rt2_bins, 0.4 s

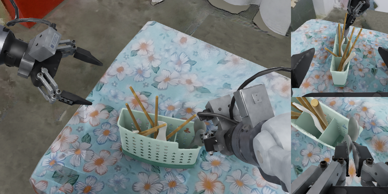R 540 -124 168, 28 48 -83, 80 -59 -8, 10. L 462 90 292, 36 -83 -42, -92 -40 0, 95. Camera 159 -217 868, 47 30 -83, 54 -84 0

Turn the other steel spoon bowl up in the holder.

0 127 128 128 130 129 128 189 128 128 128 128 128 128 9
